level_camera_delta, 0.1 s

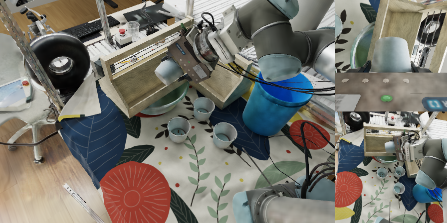R 21 466 545, -61 74 29, -65 -67 36, 79. Camera 705, 1 79 61, 100 -1 0

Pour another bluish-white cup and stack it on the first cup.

R495505511492493510459
